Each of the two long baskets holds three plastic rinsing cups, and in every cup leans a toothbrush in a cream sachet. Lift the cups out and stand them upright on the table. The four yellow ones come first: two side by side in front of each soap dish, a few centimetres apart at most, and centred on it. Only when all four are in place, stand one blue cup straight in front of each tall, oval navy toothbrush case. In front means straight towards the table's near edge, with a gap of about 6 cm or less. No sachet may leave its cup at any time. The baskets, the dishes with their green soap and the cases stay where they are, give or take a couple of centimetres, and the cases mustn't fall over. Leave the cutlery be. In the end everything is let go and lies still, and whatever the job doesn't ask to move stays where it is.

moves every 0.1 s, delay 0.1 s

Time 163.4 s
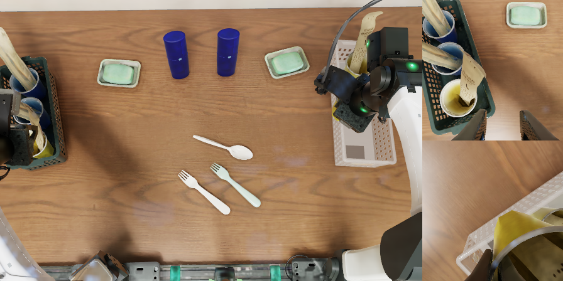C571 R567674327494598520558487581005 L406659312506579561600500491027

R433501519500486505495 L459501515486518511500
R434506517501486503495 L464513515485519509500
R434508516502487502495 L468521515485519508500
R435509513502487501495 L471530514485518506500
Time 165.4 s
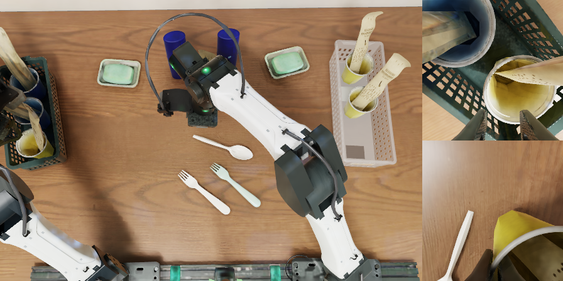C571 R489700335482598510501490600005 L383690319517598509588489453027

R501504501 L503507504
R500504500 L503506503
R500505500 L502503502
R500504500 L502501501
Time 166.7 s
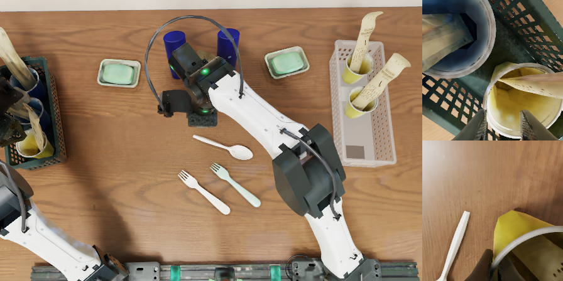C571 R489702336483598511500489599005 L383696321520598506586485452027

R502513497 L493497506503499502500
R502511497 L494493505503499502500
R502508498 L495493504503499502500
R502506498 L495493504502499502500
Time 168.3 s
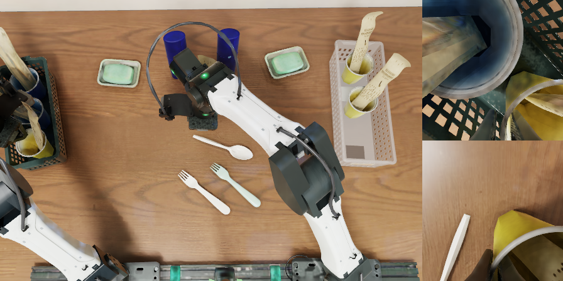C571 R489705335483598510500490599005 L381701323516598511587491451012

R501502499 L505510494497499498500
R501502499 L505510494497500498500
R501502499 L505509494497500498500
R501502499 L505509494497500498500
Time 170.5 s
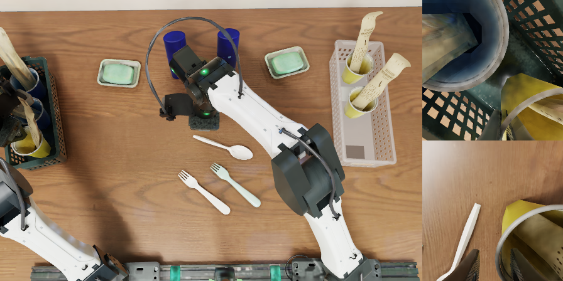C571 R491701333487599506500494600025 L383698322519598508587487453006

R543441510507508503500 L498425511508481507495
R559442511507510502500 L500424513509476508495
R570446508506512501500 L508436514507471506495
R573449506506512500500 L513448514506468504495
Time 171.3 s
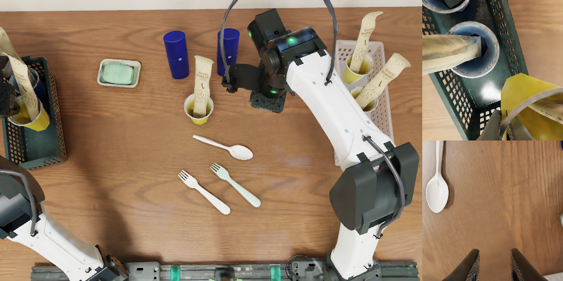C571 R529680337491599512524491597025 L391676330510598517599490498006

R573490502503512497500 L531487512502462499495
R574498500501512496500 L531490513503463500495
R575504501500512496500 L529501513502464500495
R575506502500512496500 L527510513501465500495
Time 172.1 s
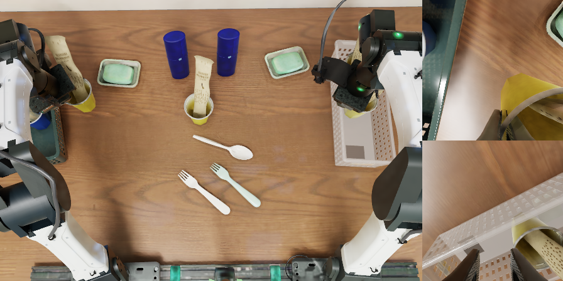C571 R578686339502600509552492585025 L412689342501598520582488556006

R538509499499505497500 L506521505499478501495
R531508499500505498500 L503520502499482501495
R520507500501503498500 L499515500499488501495
R512507499 L496511499499492501495
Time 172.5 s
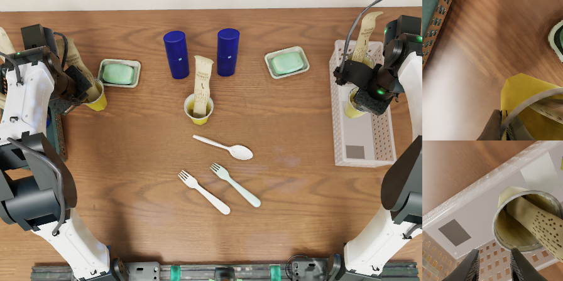C571 R591691339505600508558491581025 L416697344498598519569487571006

R499505501501499499500 L495507499500498502495
R491503503500497500500 L496505499500502503495
R492500503 L496502498500502503495
R495497504 L496500499500502503495
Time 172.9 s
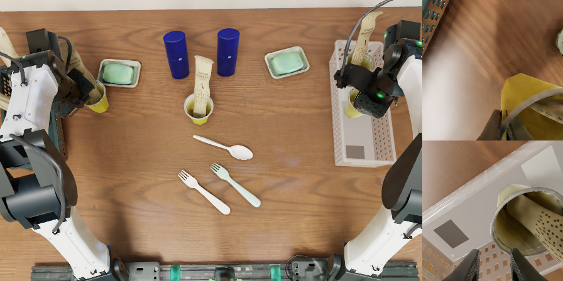C571 R590693338505600507557491582025 L416700344498598519567487573006

R499496503 L496498499500502503495
R500496502 L496497500500502503495
R501495502 L496497500500502503495
R500495502 L496497500500502503495
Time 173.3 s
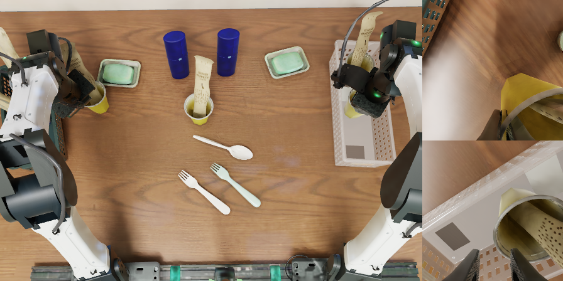C571 R589694339505600507556492582025 L416700344497598519568488572006

R501495502 L497497500
R501495502 L498497500
R501495502 L498498500
R501495503 L499498501
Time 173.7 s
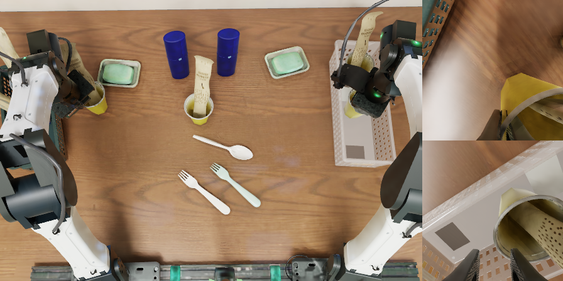C571 R589694339505600507556492582025 L415700344496598518569490571006

R501496503 L500498501
R501496503 L500498501
R500496502 L500498501
R500497502 L500498501
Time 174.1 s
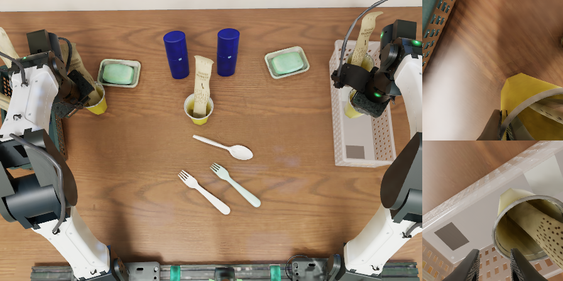C571 R589693339505600507556491582025 L415700344495598518570490571006

R500497502 L500498501
L500498501
L500498501
L500498501
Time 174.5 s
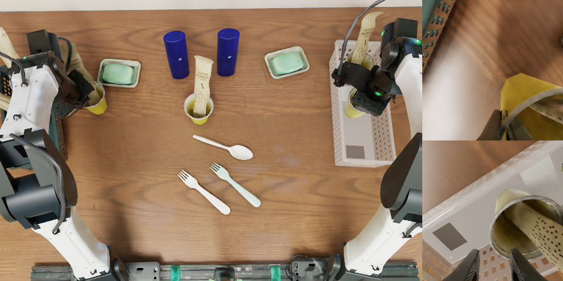C571 R589693340505600508556490582025 L415700344495598518570490571006

L500498501
L500498501
L500498501
L500498501
L500498501
L500498501
L500498501
R500505499 L500502501
R500511498 L500505501
R499513496 L500509500
R499515493 L501513498
R498513492 L502516495
R498510493 L502516493497499499495
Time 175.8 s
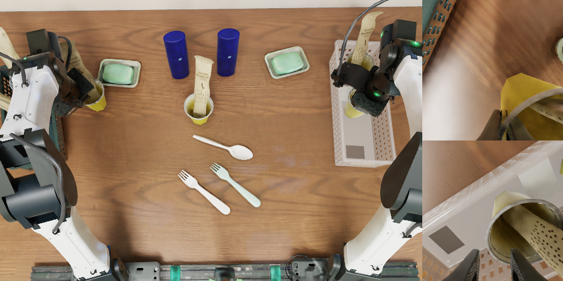C571 R590694340506599509556489582025 L415701346494598521570488571006

R499509494 L502516493497499499495
R499509494 L502515493496500499495
R499509494 L502513493496500498495
R499509494 L502513493496500498495
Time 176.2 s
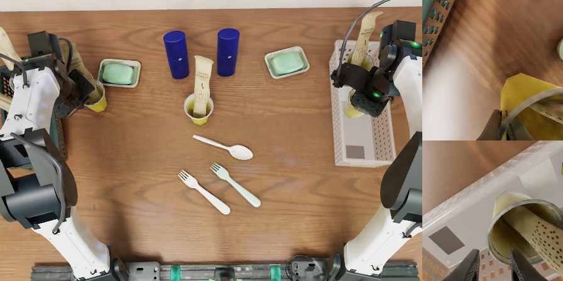C571 R590695340506599509556489582025 L415702346494597522570488571006

R503512494 L502513493497500499495
R507514495500502500500 L502513493496499499495
R510517497 L502513493496499499495
R511519498499503500500 L502510495497500499495
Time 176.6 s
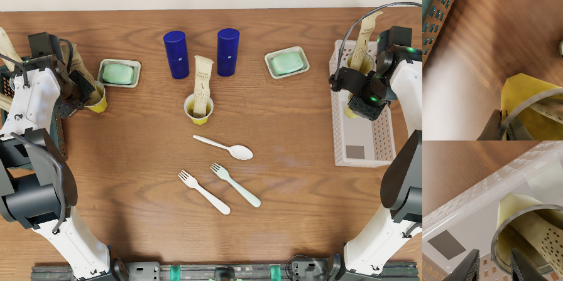C571 R590698339505599509556490582025 L415702345494598521570488571006

R511517499499503500500 L502510495497500499495
R509519498497502500500 L501508496
R500518498496500501487 L501504498
R493516499497498501487
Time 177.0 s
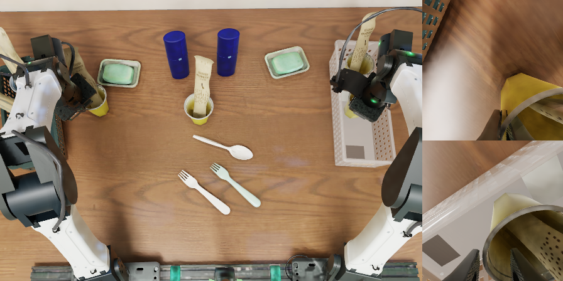C571 R591701340506599510557488581022 L415705344495598519570490571006

R493513499498498500493
R496511498
R498509498
R500508498
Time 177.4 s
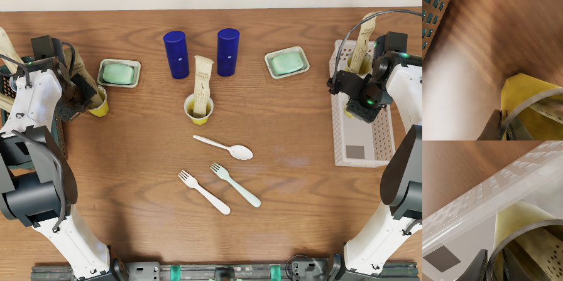C571 R590703340506599510556488582013 L415705344495598519570490571006

R500508498
R500508498
R500507498
R500505498
R500502499
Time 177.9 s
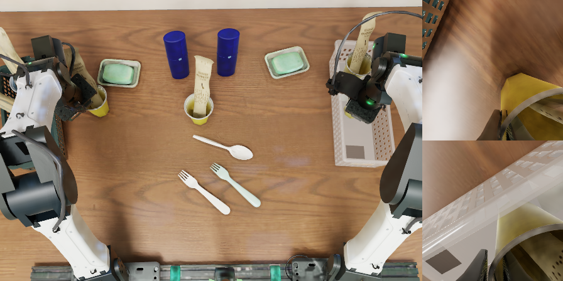C571 R590704340506599509556489582013 L415705344495598519570490571006

hold
hold
R500499500499500500494 L496494499501498500521
R500498500500500500494 L492489497502497500521
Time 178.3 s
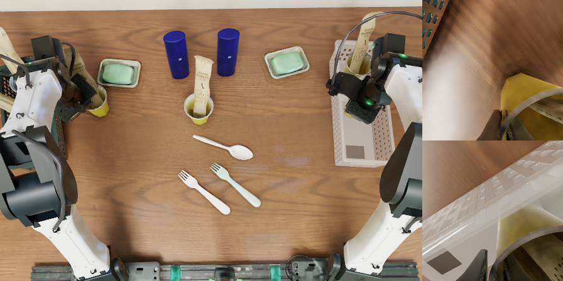C571 R590705340506599509556490582011 L415705344495598519570490571008

R501487506503500500500 L491486499503497500514
R502476511507500499500 L492483501504498500500
R502471512507500499494 L491472504505499500500
R503466511507500499494 L490460507507499500500
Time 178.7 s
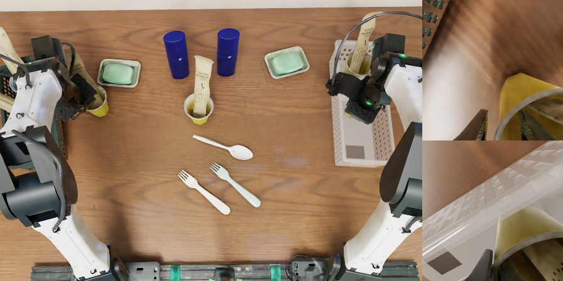C571 R590705340506599508556490582005 L415705343496598518569490572025

R502454511507500499495 L490444509508498501500
R502445510507500499495 L490432510510496503500
R500429511510497497495 L505428508510495502500
R499418512512494496495 L520430506510493501500
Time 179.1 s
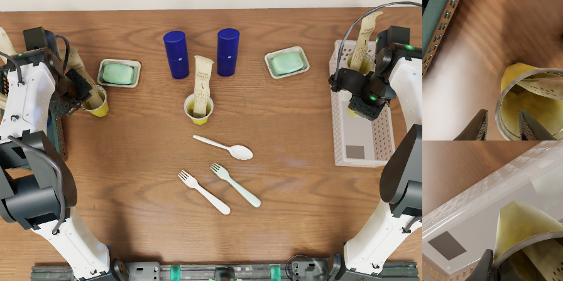C571 R590698339505600505556493582005 L415696342496599516568491573025

R488418512513490498495 L539433502509489498500
R477424513514486500495 L554434500508486496500
R464442511511484501495 L561443498507481495500
R455455510509483502495 L563452498507478495500
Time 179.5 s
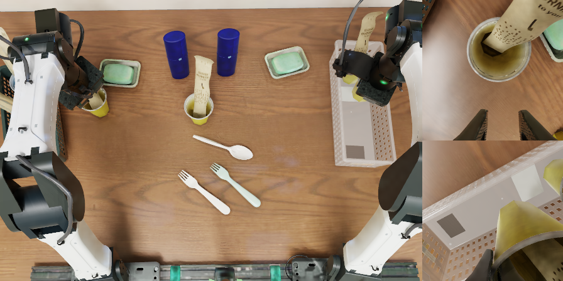C571 R586680341506599511548488587005 L430681341499599516562488577025

R445474509506483503496 L565471495504475495500
R440488510503484503495 L566486494501474495500
R438504509501485503495 L565499491499473496500
R440517509500486503495 L563508490498472496500
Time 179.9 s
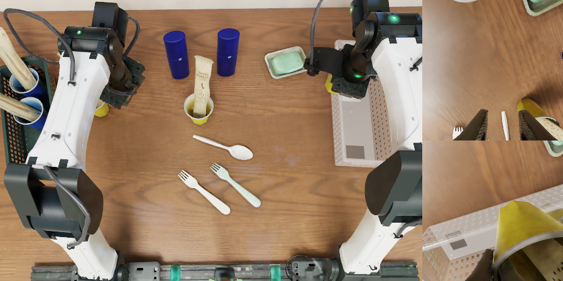C571 R568676343503599513530487594005 L455677338501599514547487587025

R444529511498489503496 L561517490497472496500
R448537509497490503496 L560526491496472496500
R455539508497492503495 L550528492496475497500
R462536506497494503496 L541526492496478498500
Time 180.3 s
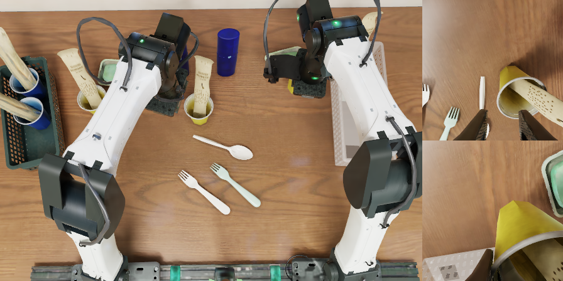C571 R549686347501599512515488598005 L478682335503599512528488595025

R471528504498497504496 L526521495497482499500
R477523502498499505495 L518518497498485499500
R485517500498501505496 L507516499499489500500
R491514500499501504496 L501515499499493501500
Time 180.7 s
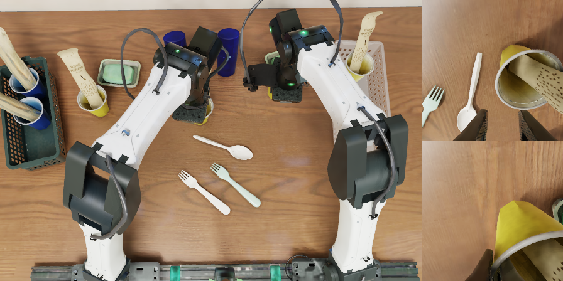C571 R540697348499600509509491599005 L489689333503599510512490599025

R499510500500499500496 L497512500500498502500
R504507501501497497496 L496509501500502503500
R504503501501498497496 L496506501500503503500
R503501501501498498496 L496504501500503503500
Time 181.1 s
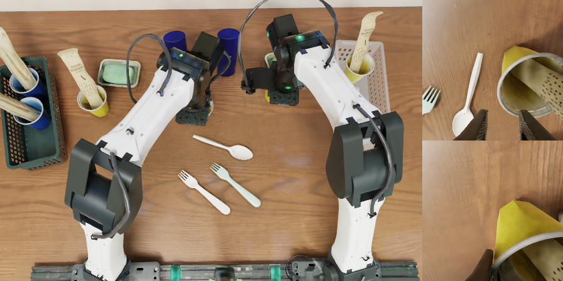C571 R540700348499600509509491599005 L489692333503600509509490599025

L497503501500503502500
L497503501
L497502501
L497503501
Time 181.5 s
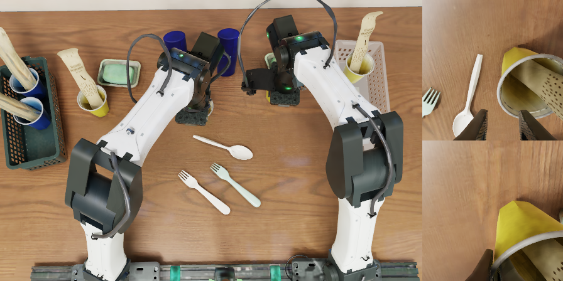C571 R540701348500600509508491599005 L489692333502600510510490599025

L498502501
L498501501
hold
hold
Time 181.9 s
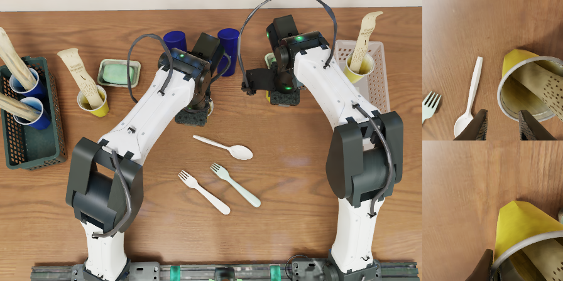C571 R540701348500600510507490599005 L488693333501600509512491599025

hold
R500503501 L500505500
R500506501 L502511500
R500509500 L502513499
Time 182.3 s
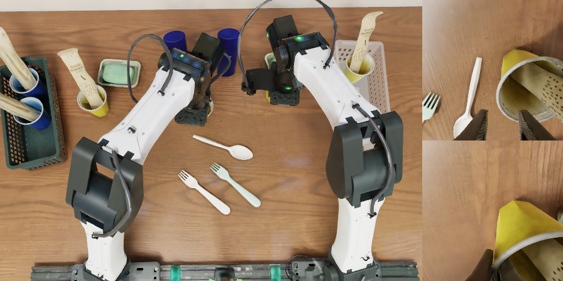C571 R540701349500599510507490599005 L489694334501599510512490599025

R500511499 L501511498
R500510499 L501506498
R500510498 L502502499
R500509498 L502501499
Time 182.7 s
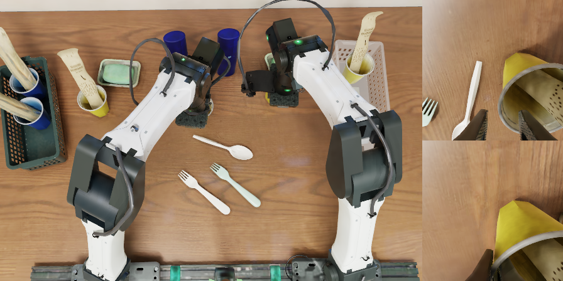C571 R540703349500599511507489599005 L488697333501600509512491599025

R500507498 L502501499
R500505499 L502501499
R500504500 L502501499
R500504500 L498506501
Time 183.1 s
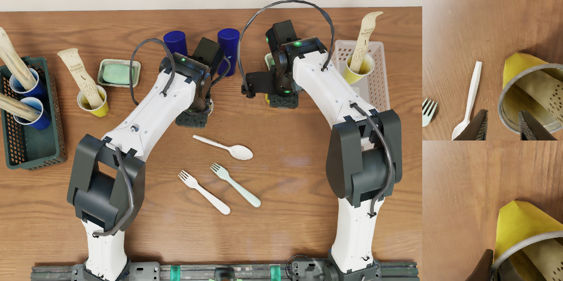C571 R540704349500599511507489599005 L488697333501600509512491599025

R500503500 L494511503500498500500
L492516505500497500500
L490519507499496500500
L491516506499497501500
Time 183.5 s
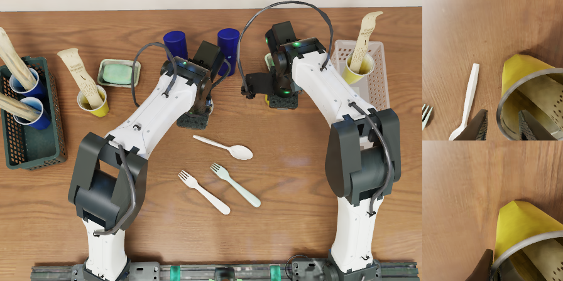C571 R540705348500600510507490599005 L489700334502599510512490599025

L491513506499497501500
L498508502500499500487
L505505498500501500487
L504503497500501500493
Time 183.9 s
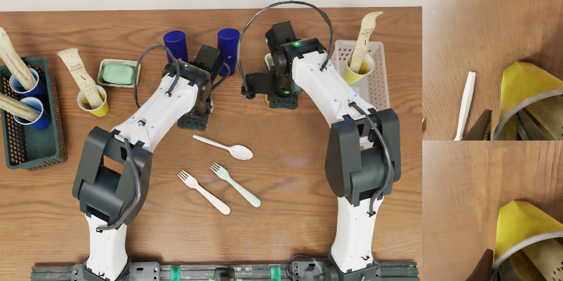C571 R540705348500600510507490599005 L489705335501600510512490599016

L502501499
hold
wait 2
R499493502502501500521 L500499500500499500495
R499486503503501501521 L500498500500499500495
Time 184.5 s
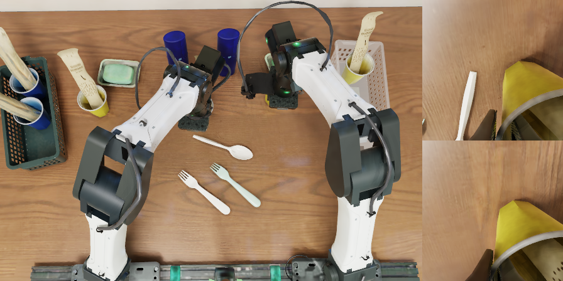C571 R540705348500600510507490599007 L489705335501600510512490599011

R499484502503501501515 L503486505503499498500
R498482502503501501500 L506475510506499497500
R498472505505502501500 L505472510506499497494
R497461508507503502500 L505468511506499497494
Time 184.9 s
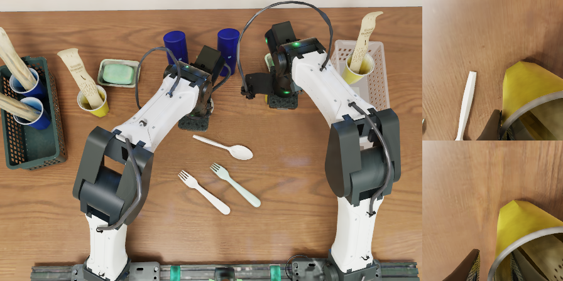C571 R540705348500600509507491599024 L489705335501599510512490599006

R502448508508504502500 L501462510505498496495
R507438506508506502500 L498456511505497495500
R514436506510513503500 L495448511506498495500
R518438509513520503500 L493441510507498494496
